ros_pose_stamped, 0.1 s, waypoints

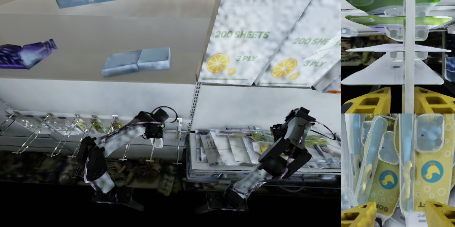R 306 -595 174, 14 -17 -97, -99 5 -15, 46. L 304 99 161, 32 1 -95, 0 -100 -1, 20. Camera -99 -8 882, 62 2 -79, 5 -100 1
right_pose: {position: {x: 0.3060, y: -0.5949, z: 0.1741}, orientation: {x: 0.679, y: -0.725, z: 0.113, w: 0.007}}
right_gripper: {position: 0.0459}
left_pose: {position: {x: 0.3042, y: 0.0991, z: 0.1614}, orientation: {x: -0.986, y: 0.003, z: -0.164, w: 0.004}}
left_gripper: {position: 0.0203}

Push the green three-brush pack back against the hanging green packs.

right_pose: {position: {x: 0.3062, y: -0.5999, z: 0.1441}, orientation: {x: 0.679, y: -0.725, z: 0.113, w: 0.005}}
right_gripper: {position: 0.0455}
left_pose: {position: {x: 0.2643, y: 0.0972, z: 0.1814}, orientation: {x: -0.985, y: 0.004, z: -0.170, w: 0.005}}
left_gripper: {position: 0.0199}
